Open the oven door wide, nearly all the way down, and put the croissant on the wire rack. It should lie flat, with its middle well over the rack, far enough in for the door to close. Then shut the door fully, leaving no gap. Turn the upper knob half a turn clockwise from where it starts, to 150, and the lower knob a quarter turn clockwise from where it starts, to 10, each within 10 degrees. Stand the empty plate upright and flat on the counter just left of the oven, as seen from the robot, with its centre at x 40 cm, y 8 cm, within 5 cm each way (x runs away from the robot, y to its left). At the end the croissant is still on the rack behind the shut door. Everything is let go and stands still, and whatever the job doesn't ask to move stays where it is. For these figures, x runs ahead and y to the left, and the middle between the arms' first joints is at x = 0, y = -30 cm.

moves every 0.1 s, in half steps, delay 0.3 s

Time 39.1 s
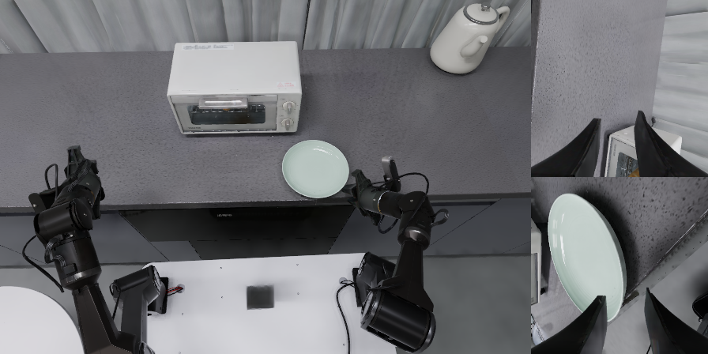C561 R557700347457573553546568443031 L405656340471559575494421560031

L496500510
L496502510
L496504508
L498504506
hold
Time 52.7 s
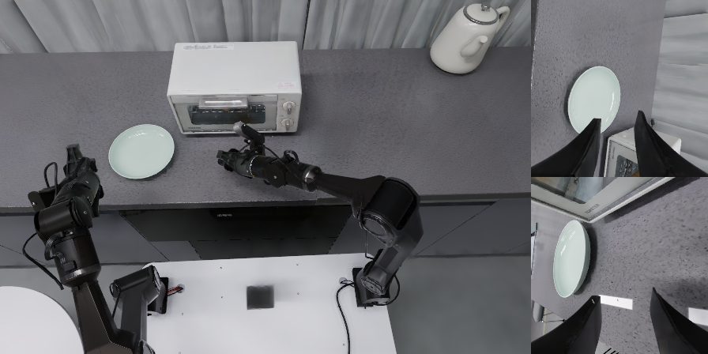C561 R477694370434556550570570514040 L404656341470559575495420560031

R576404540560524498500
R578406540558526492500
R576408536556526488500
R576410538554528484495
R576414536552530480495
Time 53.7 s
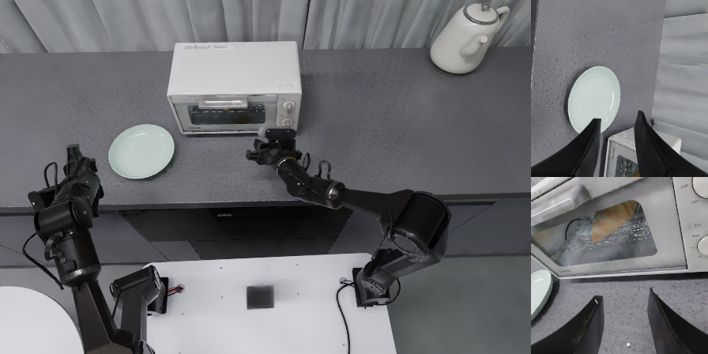C561 R501684380459537583589536527036 L404656341470559575495420560031

R540426526526522488500
R532430524524520488500
R528432524522520488500
R526436522522518488500
R516440516520512496500
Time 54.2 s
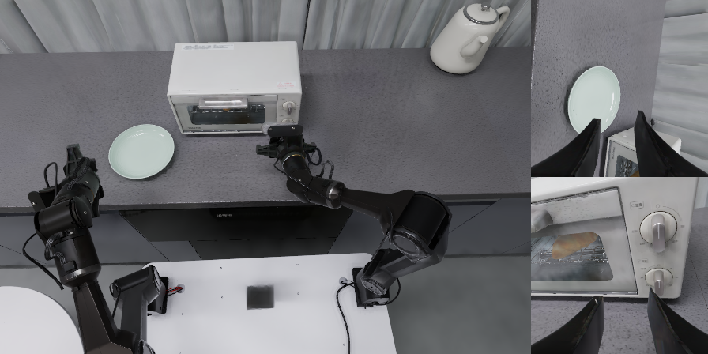C561 R512680386481533592598512516036 L404656341470559575495420560031

R512442514518510498500
R510442516518510498500
R514440518518512496500
R516440518518512494500
R516440518518512494500
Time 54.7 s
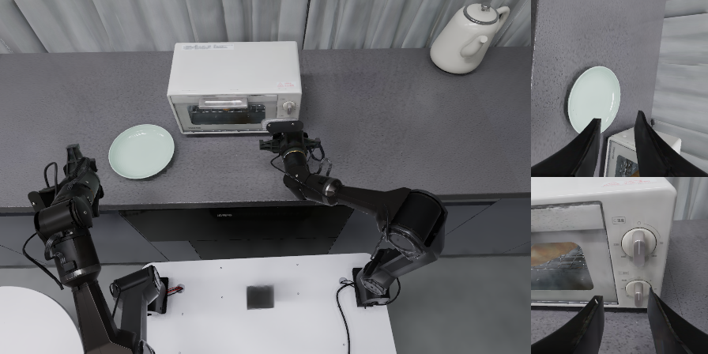C561 R516679388490533594600503509036 L404656341470559575495420560031

R512442514518510498500
R510442512518508502500
R508442510518506504500
R506442508518504506500
R504442508518504506500
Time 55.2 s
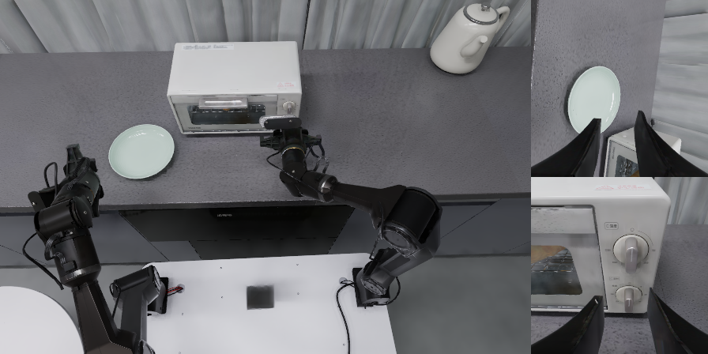C561 R518678390497533594600497504036 L404656341470559575495420560031

R504442508518504506500
R504450506516502504500
R502462502512500504500
R500476500508500504500
R500486500
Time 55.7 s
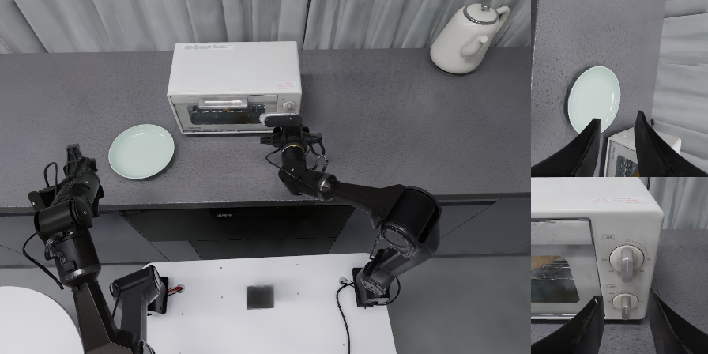C561 R518674391499529596600497502036 L404656341470559575495420560031

R498494500
hold
hold
hold
hold
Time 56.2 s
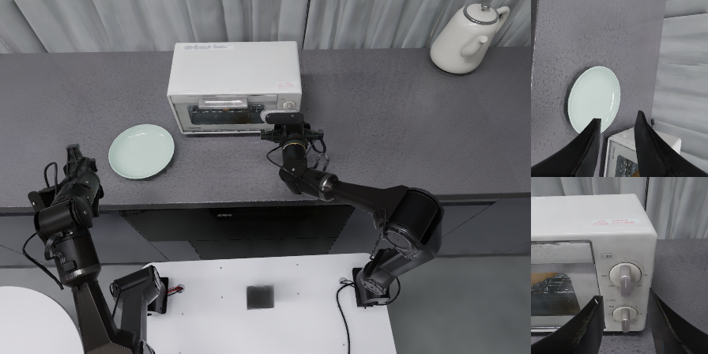C561 R518671391499526597600498502036 L404656341470559575495420560031

R500504512500498500495
R500506526500498500495
R498510534500498500495
R496518536
R494522530
R494520520
R496518518
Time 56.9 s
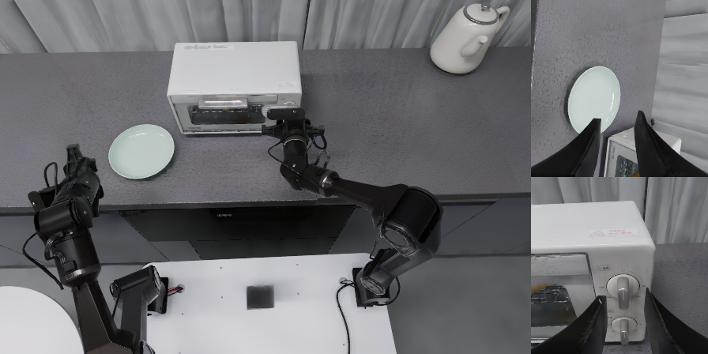C561 R519670395499524597600499502029 L404656341470559575495420560031

R496518518
R496518522
R496518522
R498516520
R498514514496500500495
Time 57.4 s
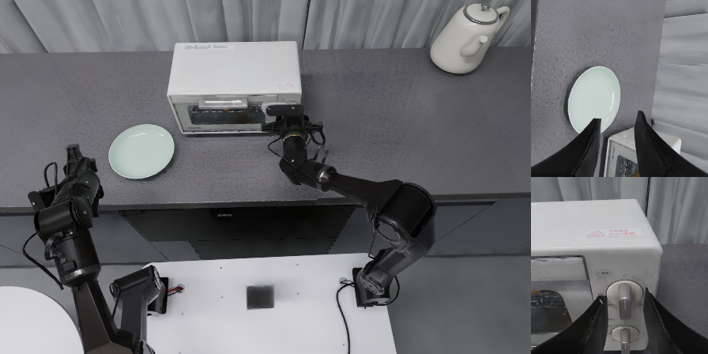C561 R519671398498524597600499502029 L404656341470559575495420560031

R498514508496500500495
R498512506496500500495
R500514504496500500495
R500512504496500500495
R500512504496500500495
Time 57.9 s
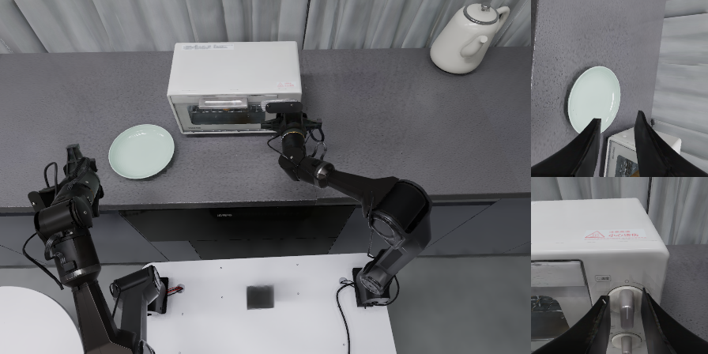C561 R518672401498524597600499502024 L404656341470559575495420560031

R500512502496500500495
R500508502498500500495
R500506500498500500495
R500504500498500500495
R500506500498500500495
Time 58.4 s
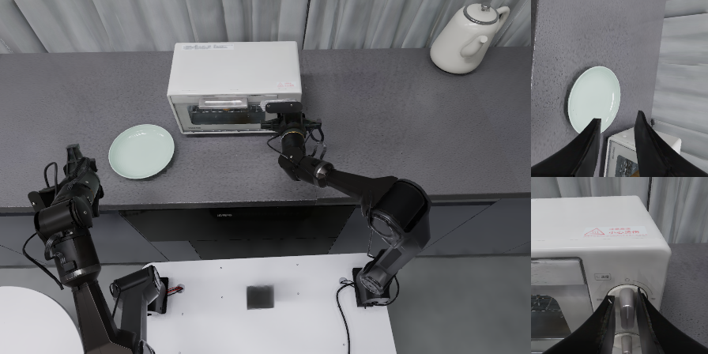C561 R518673401498525597600498502016 L404656341470559575495420560031

R498504502498498500495
R498504502498498500495
R498504502498498498495
R498504502498498500495
R498504500498498500507
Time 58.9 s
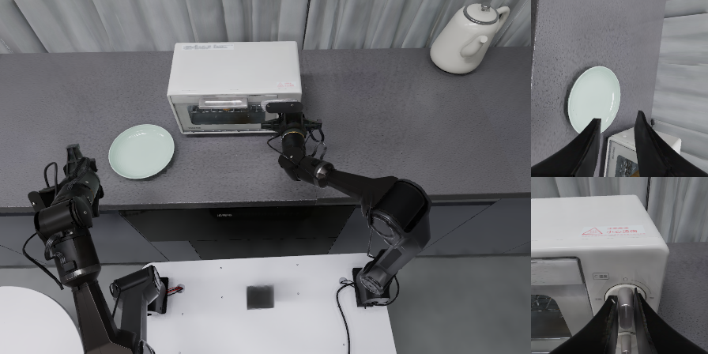C561 R518673401499525597600499502012 L404656341470559575495420560031

R498504500
R498504502
R498504502
R498504502
R498504500
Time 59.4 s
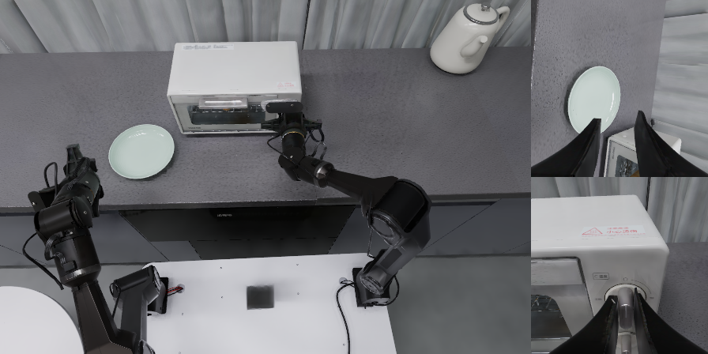C561 R518673401499525597600499502012 L404656341470559575495420560031

R498504502
R498504502
R498504502
R498504502
R498504500
R498504502
R498504502
R498504500498508544500
R498504500496518588500
R498504502496526624500
R498504502496530636500
R496504502496530640500
R494504502496530642507
R494502502496530642500
R494502502496530640500
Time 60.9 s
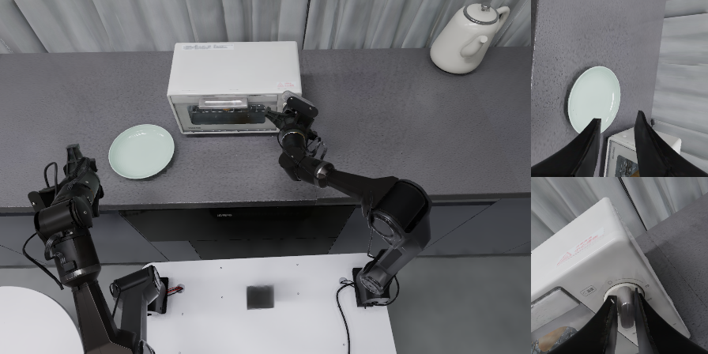C561 R519674400499525597575564484014 L404656341470559575495420560031

R492500502496530638507
R492498502496530638500
R492498502498530640500
R492496502498528638500
R494496502498528638500
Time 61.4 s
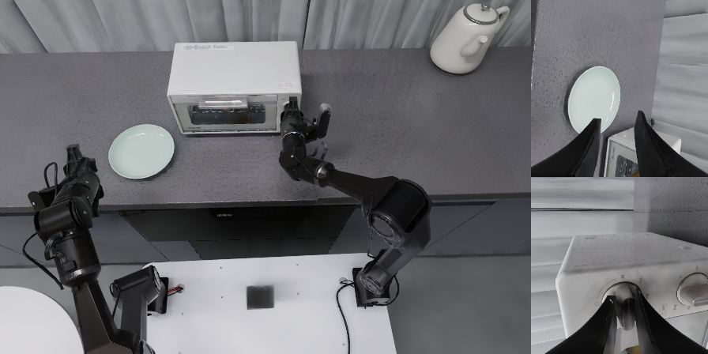C561 R518675400499527596484595474015 L404656341470559575495420560031

R494496504498528636500
R494496502500528634500
R496494502500530634500
R496494502500518590500
R496494500502508546500
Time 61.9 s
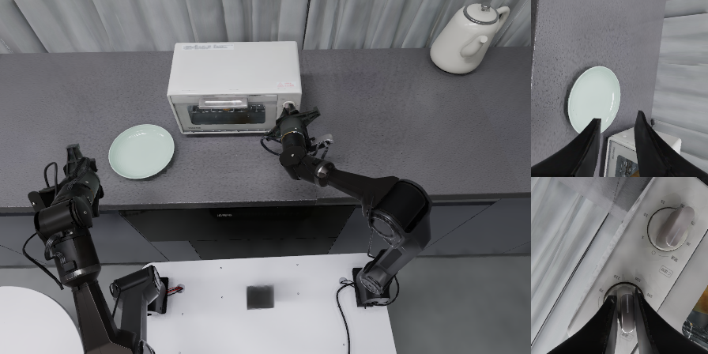C561 R517675401498527596408537487013 L404656341470559575495420560031

R498494500504502516500
R498494500504500506500
R498494500
R498494500
R498496500
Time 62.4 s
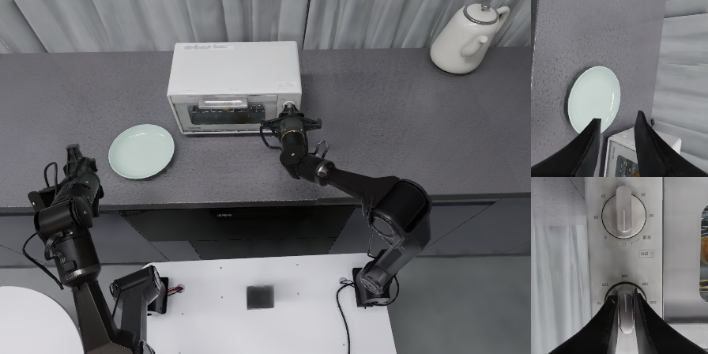C561 R516675401497527596400501497012 L404656341470559575495420560031

R498496500
R498496500
R498496500
R498496500
R498496500
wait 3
R498496500502500500518
R498496500502500500518
R502500500500500498510
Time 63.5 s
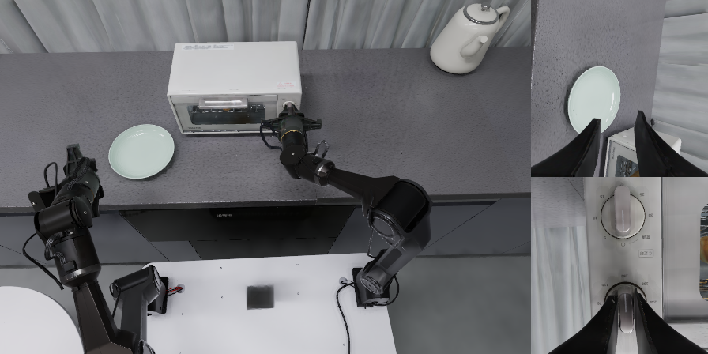C561 R516675401497528596400500497012 L404656341470559575495420560031

R508508500
R508508500
R508508500
R508504486
R508500472
R506496462
R504490454
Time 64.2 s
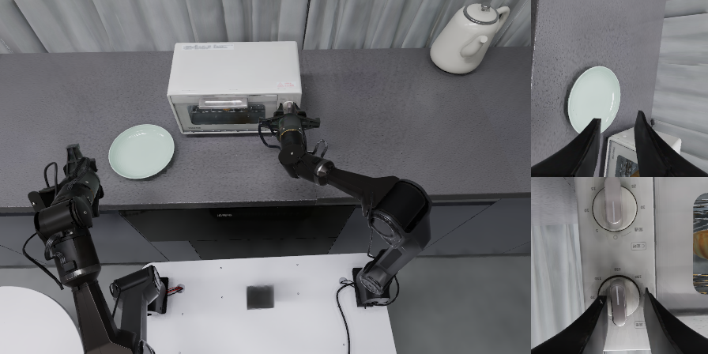C561 R515673401496527596400499496029 L404656341470559575495420560031

R500494464500490456500
R502500478500480412500
R500504488502472376500
R502506492502470362500
R500506492502470360500
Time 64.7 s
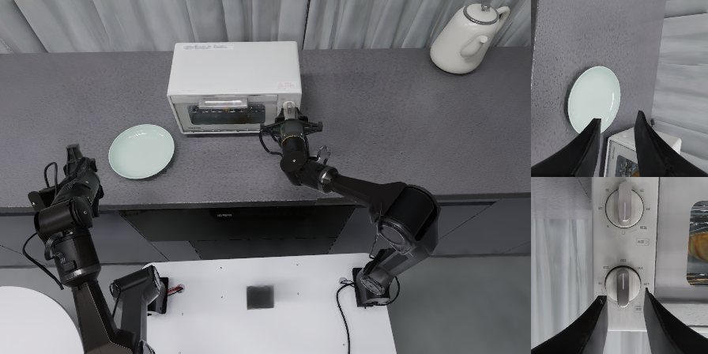C561 R516672395497526597402519492029 L404656341470559575495420560031

R500506492502468358500
R498508494502468358500
R496510494500468356500
R496510494502468354500
R496510494502468354500
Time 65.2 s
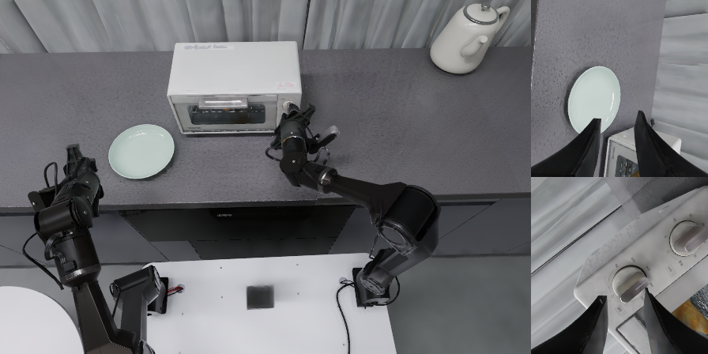C561 R518672395498525597462589476029 L404656341470559575495420560031

R496512494502466354500
R494510496502466352500
R494510496502466352500
R494508496502466354500
R494532494504476390500
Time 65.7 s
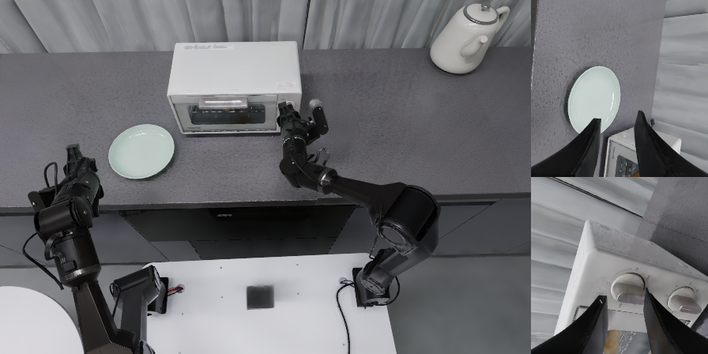C561 R519672395499525597558579481029 L404656341470559575495420560031

R494554492506484426500
R496570492508492454500
R496570492508494466500
R496560494508496474500
R498546494508498480500
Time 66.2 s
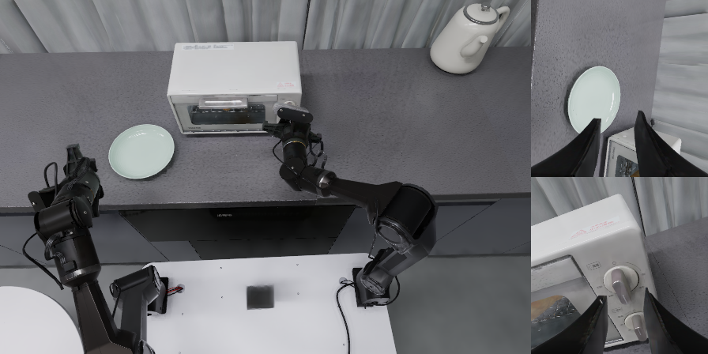C561 R519677395499523597598520497029 L404656341470559575495420560031

R502528494508502488500
R504522494508502492500
R504520496508504494500
R504520496506504494500
R506518494506504494500
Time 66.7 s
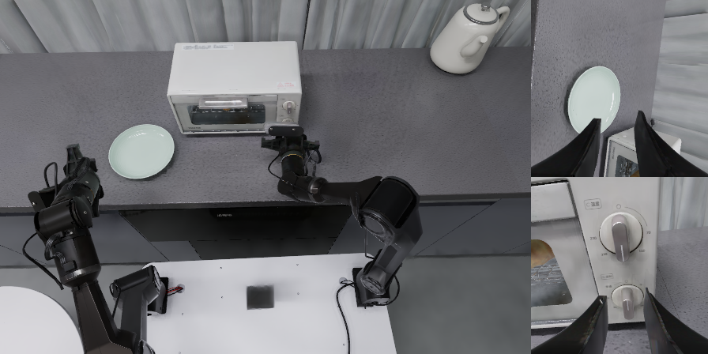C561 R518686394498520598600506501029 L404656341470559575495420560031

R508516494506504494500
R508516494508504494500
R508514494508504494500
R508508494506504498500
R508502494506504500500
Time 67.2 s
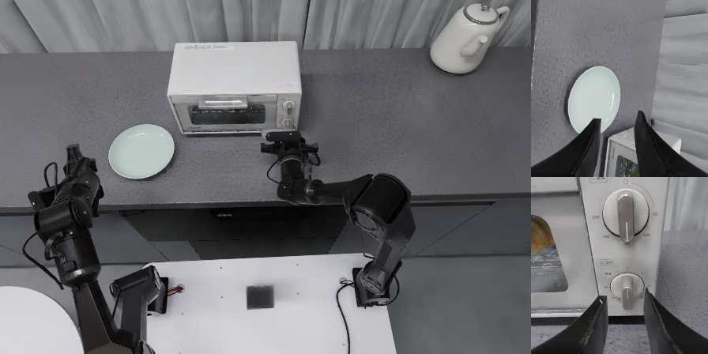C561 R518690394498519598600499503029 L404656341470559575495420560031

R510498494504506502500
R510496494504506502500
R510496494504506502500
R510496496504506502500
R510498496504506502500
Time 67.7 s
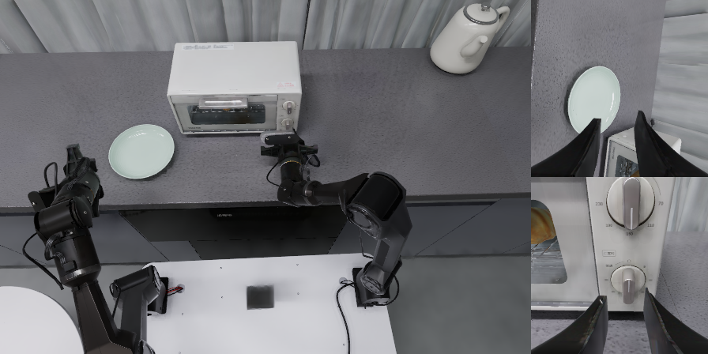C561 R518692394497518598600497504029 L404656341470559575495420560031

R508500498502506504500
R506502498
R504502500
R502502500
hold
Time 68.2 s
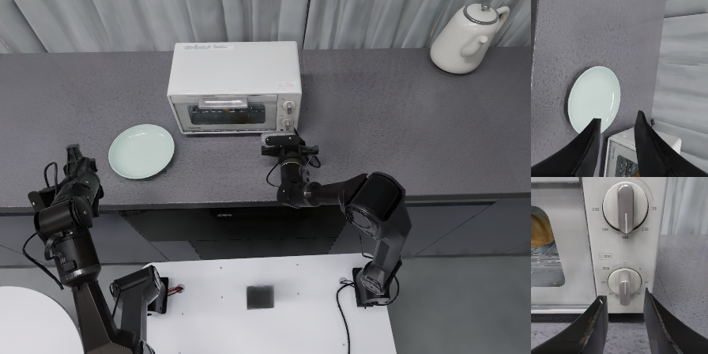C561 R519691394499516599600498501029 L404656341470559575495420560031

hold
R498500512
R496500522
R494500526
R494496524
R492496522
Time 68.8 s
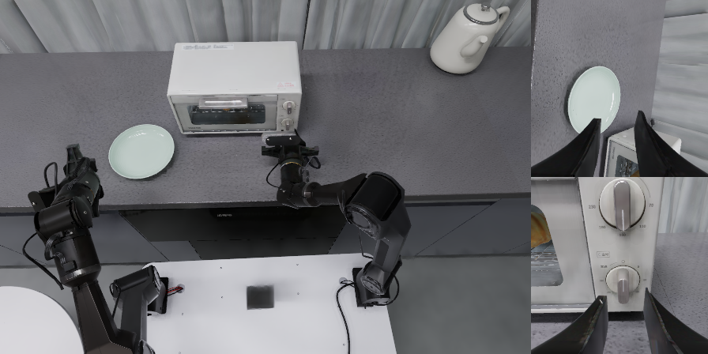C561 R519692394500516599600498500029 L404656341470559575495420560031

R490498522
R492498522
R492496524
R492496524
R492494518
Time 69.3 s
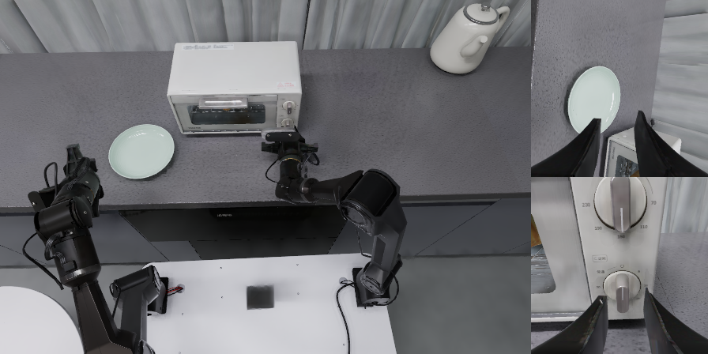C561 R519692398501516599600498499029 L404656341470559575495420560031

R492494512500496500495
R492494508500496500495
R494492508500496500495
R494492508500496500495
R494492508500496500495
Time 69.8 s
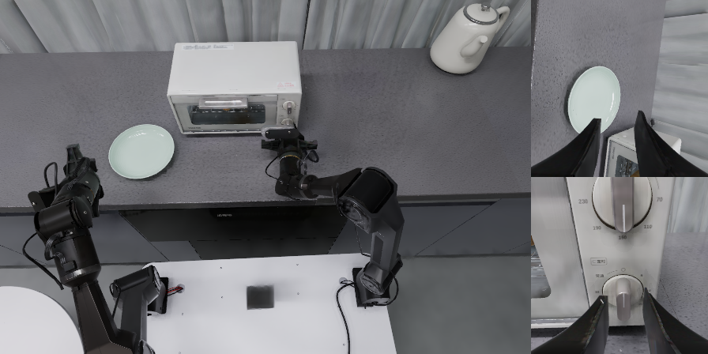C561 R519693400501516599600498499025 L404656341470559575495420560031

R494492506502496500495
R496494502502498500495
R498496500502500500495
R500496500500500500495
R500498500500500500495
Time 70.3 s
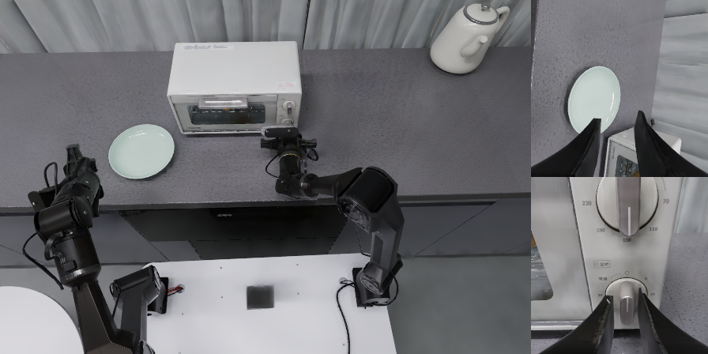C561 R518692401499516599600497501017 L404656341470559575495420560031

R498498500500500502495
R496498498500500502495
R498498498500500500495
R498498498500500500495
R498498500500500500507
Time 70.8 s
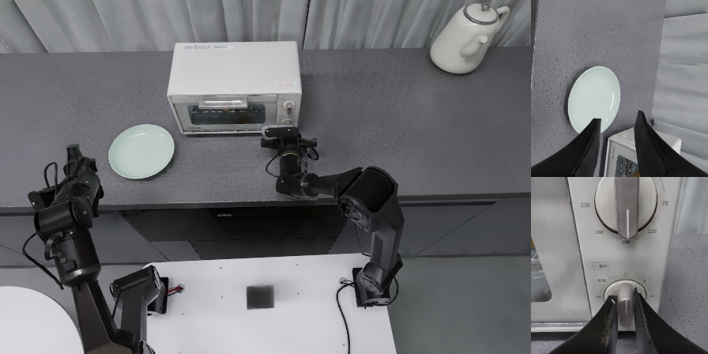C561 R518692401500516599600497501012 L404656341470559575495420560031

hold
hold
hold
R500498500500506546500
R500498500500512590500
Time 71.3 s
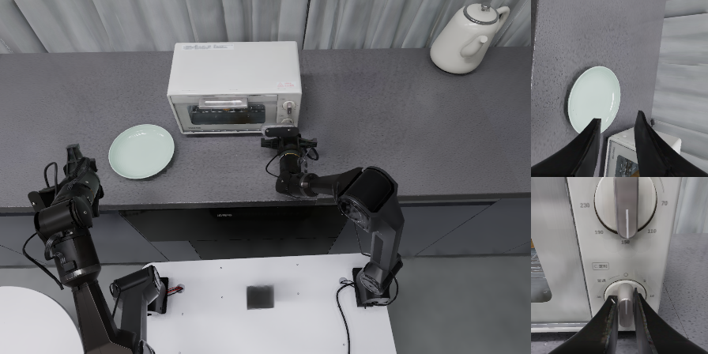C561 R518692401500516599600498501012 L404656341470559575495420560031

R500498500500518628500
R500498500500520644500
R500498500500522646500
R500498500500522648500
R502498500500522646507
